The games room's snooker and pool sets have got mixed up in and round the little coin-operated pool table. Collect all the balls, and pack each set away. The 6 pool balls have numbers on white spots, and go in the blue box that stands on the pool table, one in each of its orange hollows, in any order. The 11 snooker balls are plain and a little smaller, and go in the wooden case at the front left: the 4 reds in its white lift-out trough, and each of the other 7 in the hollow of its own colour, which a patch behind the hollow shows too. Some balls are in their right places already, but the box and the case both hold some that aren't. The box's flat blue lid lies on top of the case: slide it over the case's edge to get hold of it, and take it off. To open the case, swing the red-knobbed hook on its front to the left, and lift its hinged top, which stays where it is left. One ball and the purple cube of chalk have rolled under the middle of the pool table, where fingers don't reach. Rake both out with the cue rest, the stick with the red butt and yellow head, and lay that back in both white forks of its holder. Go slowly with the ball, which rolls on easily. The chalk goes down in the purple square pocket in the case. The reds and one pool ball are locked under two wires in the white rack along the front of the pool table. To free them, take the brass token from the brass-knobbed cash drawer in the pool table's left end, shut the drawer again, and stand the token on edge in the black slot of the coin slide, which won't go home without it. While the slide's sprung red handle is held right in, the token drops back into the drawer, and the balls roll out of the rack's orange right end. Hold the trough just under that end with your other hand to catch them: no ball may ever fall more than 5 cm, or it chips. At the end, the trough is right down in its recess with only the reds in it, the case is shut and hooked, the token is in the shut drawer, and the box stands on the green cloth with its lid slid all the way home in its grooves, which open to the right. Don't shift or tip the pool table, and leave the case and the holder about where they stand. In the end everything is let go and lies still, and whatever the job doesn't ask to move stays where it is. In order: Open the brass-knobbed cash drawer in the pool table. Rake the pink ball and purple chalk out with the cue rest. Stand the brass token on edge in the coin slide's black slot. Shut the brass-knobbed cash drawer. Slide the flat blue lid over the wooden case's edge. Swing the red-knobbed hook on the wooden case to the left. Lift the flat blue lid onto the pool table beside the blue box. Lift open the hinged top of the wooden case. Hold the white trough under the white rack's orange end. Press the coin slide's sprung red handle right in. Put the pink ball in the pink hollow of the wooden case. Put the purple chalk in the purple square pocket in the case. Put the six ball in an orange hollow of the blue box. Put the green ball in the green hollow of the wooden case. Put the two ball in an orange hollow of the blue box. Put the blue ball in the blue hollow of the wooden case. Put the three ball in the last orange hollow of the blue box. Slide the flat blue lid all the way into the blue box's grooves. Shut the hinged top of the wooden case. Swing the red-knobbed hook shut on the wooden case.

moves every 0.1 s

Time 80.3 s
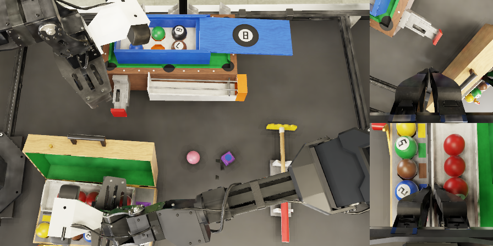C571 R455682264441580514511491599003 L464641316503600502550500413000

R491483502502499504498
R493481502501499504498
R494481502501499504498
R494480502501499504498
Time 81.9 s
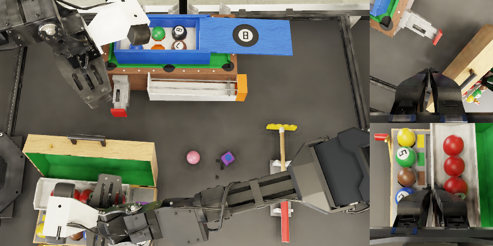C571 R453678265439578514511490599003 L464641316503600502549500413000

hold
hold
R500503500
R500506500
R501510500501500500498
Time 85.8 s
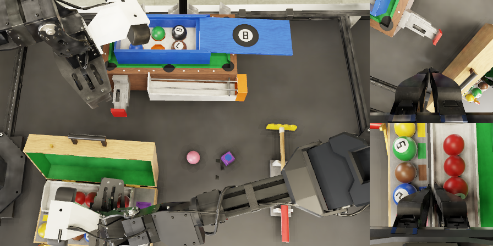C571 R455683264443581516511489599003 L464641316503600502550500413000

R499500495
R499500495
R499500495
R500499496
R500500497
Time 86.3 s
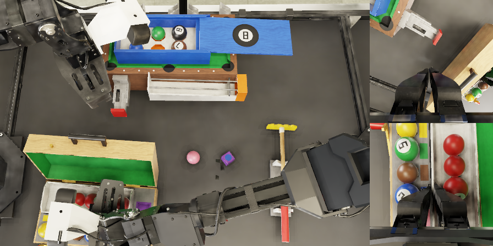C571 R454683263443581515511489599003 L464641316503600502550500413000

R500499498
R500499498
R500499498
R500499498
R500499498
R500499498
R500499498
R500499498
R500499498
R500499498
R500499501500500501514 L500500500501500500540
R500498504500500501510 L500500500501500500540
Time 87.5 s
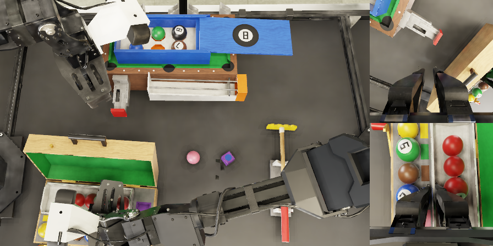C571 R454683263442580515511489599009 L464641316503600502549500413021

R500499505500500500505 L500500500500500500529
R501499506 L500500499500500500509
R502493505498501499500
R503486505496500498500
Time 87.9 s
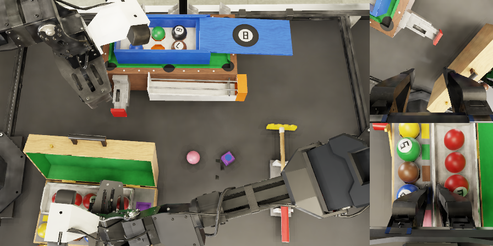C571 R454683263442580514510490599011 L464641316503600502549500413039

R505469505492499496500
R505454506489499495500
R504441508493500498500
R505438511498500501500
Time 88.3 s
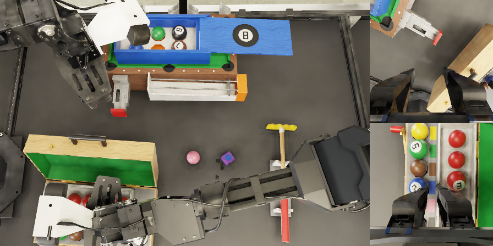C571 R457671260447585505506498600011 L464641316504600502549500413039

R517453519506495502500
R529467523512490502500
R548482527520481504500
R561492528524475506500
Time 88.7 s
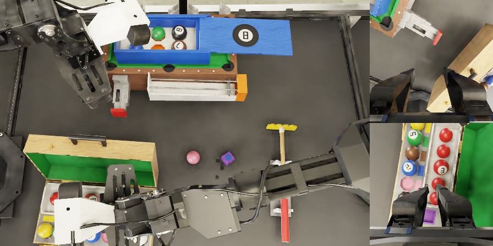C571 R469661265442581509488481597011 L464641316504600502549500413039

R570495529525470509500
R573498529525468510500
R574501535524468512500
R573504539522469513500
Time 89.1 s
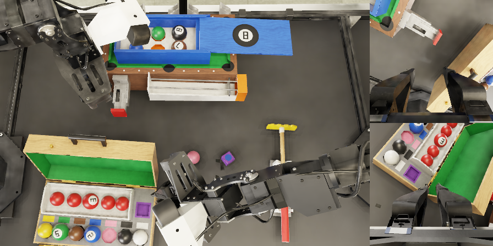C571 R490658269429571505458453578011 L464641316504600502549500413039

R572506546521472513500 L510507497499500502500
R572508549520475513500 L521514493498501504500
R571509550518481513500 L537522488498501505500
R570511550517485513500 L548527485498501506500
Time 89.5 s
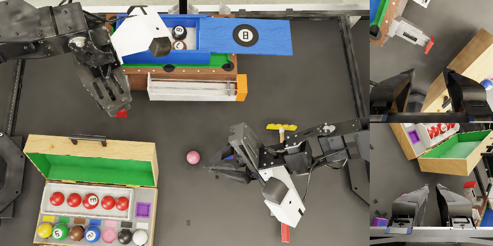C571 R514655282416554493448426543011 L469645314499600501549501413039

R567512553514491513500 L557531482499500505500
R566513556514494513500 L561534480499499505500
R564514559514500511500 L563534480500498503500
R562514559513505510500 L563535480500498501500
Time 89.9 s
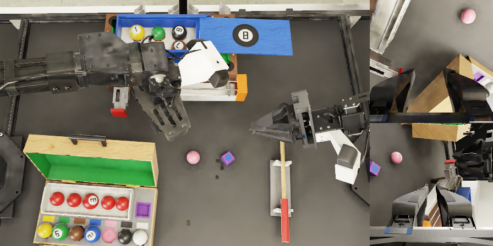C571 R536654300407536493463409520011 L490658307492600499550503414039

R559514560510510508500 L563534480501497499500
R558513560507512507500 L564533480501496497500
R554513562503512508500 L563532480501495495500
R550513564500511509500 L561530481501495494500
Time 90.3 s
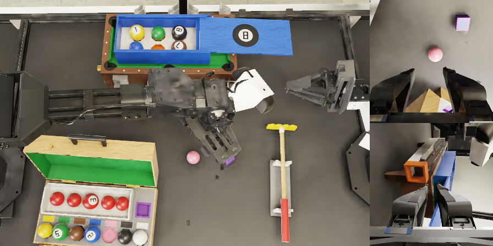C571 R557654324403522510479402505011 L514674299494600500556504417039

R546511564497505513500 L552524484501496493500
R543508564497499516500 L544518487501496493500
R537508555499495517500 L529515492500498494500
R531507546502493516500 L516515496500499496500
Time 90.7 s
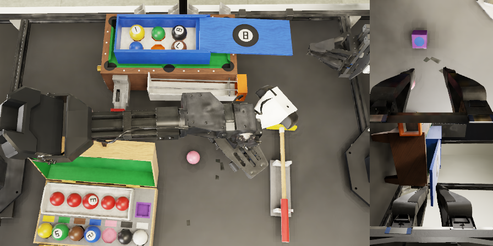C571 R569654343400506508494400502011 L526682295498600500559501419039

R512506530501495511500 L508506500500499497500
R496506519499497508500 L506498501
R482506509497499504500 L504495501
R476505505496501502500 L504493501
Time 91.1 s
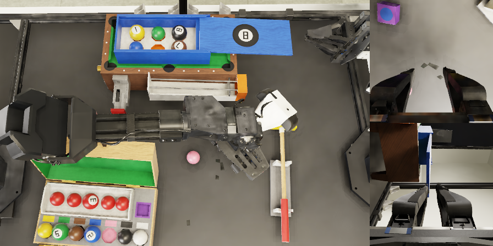C571 R567654351400494500506400497011 L527686294499600500559501420039

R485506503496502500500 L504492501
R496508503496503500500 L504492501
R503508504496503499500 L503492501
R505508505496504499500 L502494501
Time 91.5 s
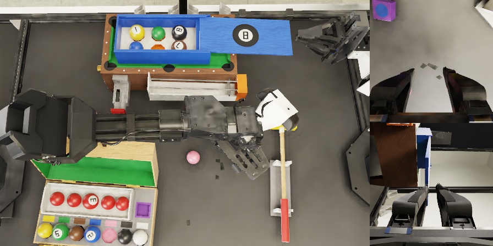C571 R564654350400494499506400496011 L528685294500600500559500420039

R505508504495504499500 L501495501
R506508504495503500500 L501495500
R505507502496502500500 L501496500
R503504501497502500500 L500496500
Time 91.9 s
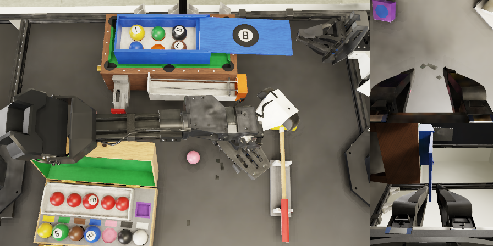C571 R565655352400494501506400498011 L528685294500600500559500420039

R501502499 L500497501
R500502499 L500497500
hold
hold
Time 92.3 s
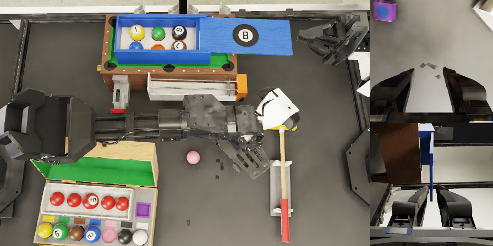C571 R565655352400495502505400499011 L528684294501600500559500420039

hold
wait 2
L489499501500509500510
L477497501500518501510
L464494502500527500506
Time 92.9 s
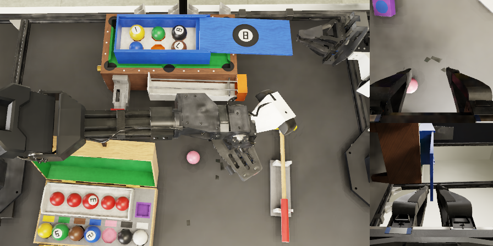C571 R565655352400495502505400499011 L524683294501600500547500412049

L456494503501533499500
L458495503501530498500
L464498504501525498500
L476508505500515499500
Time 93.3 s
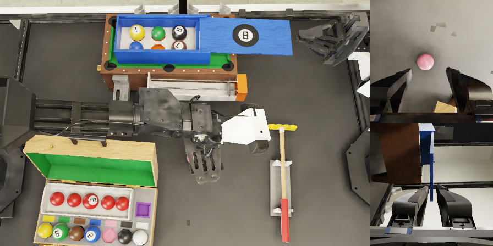C571 R565655352400495502505400499011 L511680294505600501512500401049

L487516505500507500500
L493515504
L496511503
L497507503
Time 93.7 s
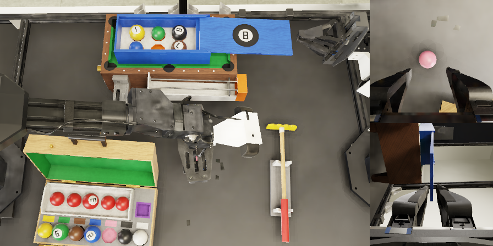C571 R565655352400495502505400499011 L509682295505600501509500400049

L497507503
L497507503
L498506503
L498505502
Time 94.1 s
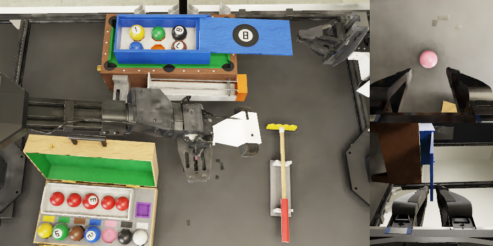C571 R565655352400495502505400499011 L509682295505600501509500400049

L499505501
L499505500
L499504500
L499504500
L499503500
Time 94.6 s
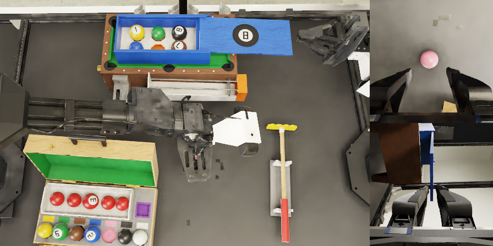C571 R565655352400495502505400499011 L509683295505600501509500400049

L499503500
hold
hold
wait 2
L500510500
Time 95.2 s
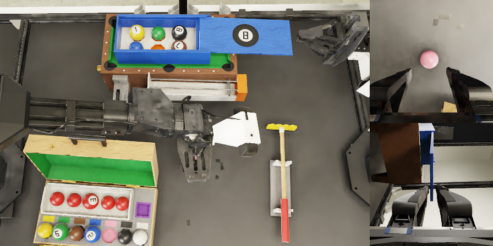C571 R565655352400495502505400499011 L508683295504600500509500400049

L501520500
L500524500
L500522500
L500514500
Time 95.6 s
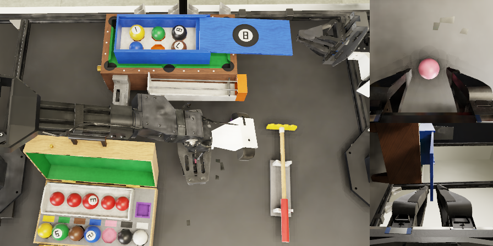C571 R565655352400495502505400499011 L508691295504600500508500400049

L500506500
hold
hold
hold
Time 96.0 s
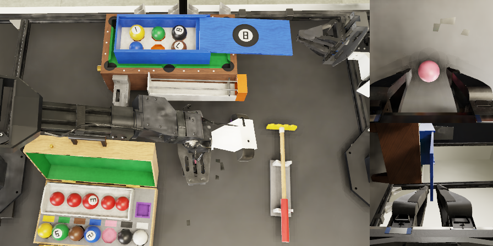C571 R565655352400495502505400499011 L508692295504600500508500400049

R511501499499500499529 L501500500500500500460
R522502498498501499529 L501500500500500500460
R520502496495505496517 L501500500500500500464
R511502492492507494500 L501499500500500500473
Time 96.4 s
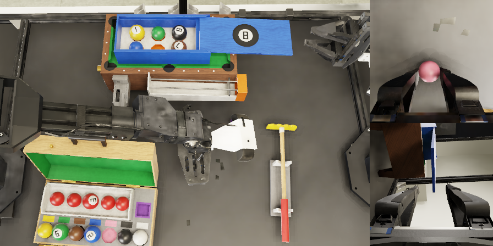C571 R570656351400498506503400504039 L508692295504600500508500400028

R501503484486512489500 L501499500500500500473
R498505481481517485500 L500499500500500500473
R494508473476523484500 L500487500
R491510466473526485500 L500474500
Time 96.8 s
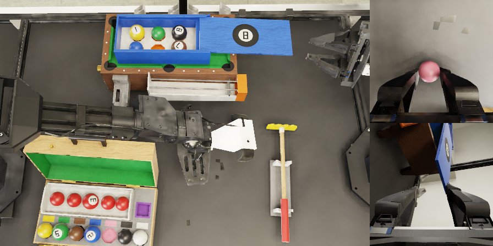C571 R569658344405519527490406532039 L507692295502600500508500400028

R487512460469525489500 L499458492500501497490
R484514459466524493500 L499445484501501494490
R482514462464522496500 L494439469500502490490
R480514465462520498500 L489439454500503488490
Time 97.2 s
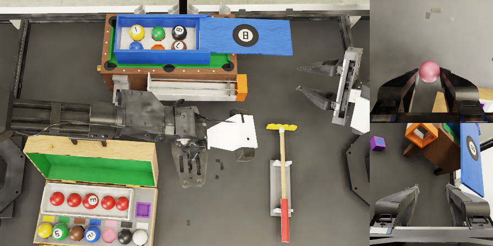C571 R563662329417541539499430572039 L506676290508600501508500400028

R478512471462520498500 L484444450499504488490
R476510476462521497500 L482451452499504489490
R473506481466525495500 L480467461498504493490
R472506483468528492500 L479479466499504495490
